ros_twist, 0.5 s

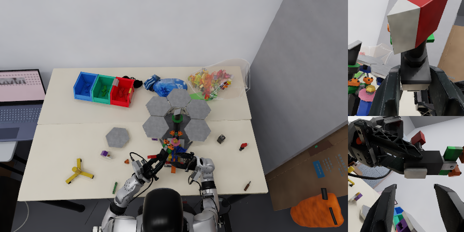R 260 -38 203, 5 90 44, 54 -39 74, 42. L 257 12 233, 60 -72 34, -80 -52 31, 26. Camera -16 -21 1102, 47 -2 -88, -1 -100 1

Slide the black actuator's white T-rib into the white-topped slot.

right_twist: {linear: {x: 0.003, y: 0.042, z: 0.027}, angular: {x: 0.01, y: 0.00, z: 0.00}}
right_gripper: {position: 0.042}
left_twist: {linear: {x: 0.000, y: 0.000, z: 0.000}, angular: {x: 0.00, y: 0.00, z: 0.00}}
left_gripper: {position: 0.000}
